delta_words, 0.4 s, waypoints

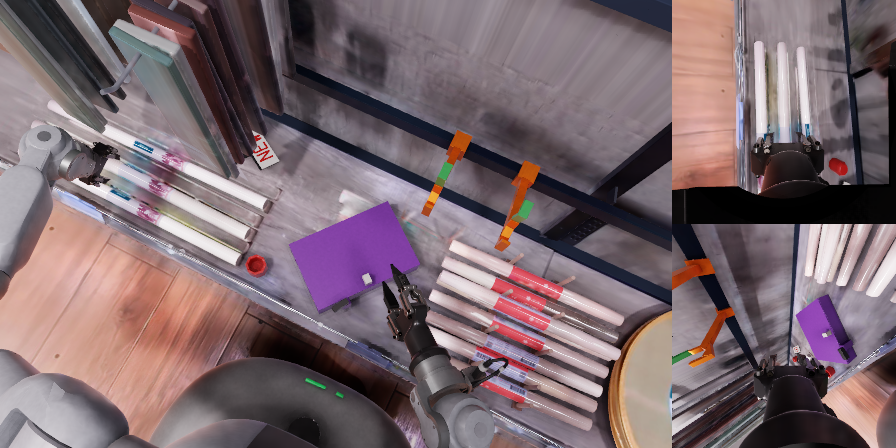R 100 1041 215, -31 40 86, -24 84 -48, 49. L -516 1218 508, 0 96 29, 45 -26 85, 48. Camera 1291, 0 96 29, 100 0 0

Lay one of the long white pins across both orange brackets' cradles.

R left 27 down 25 away 27 tipaway 2 cw 15 tipright 1 open 1 L right 0 tipaway 0 close 1
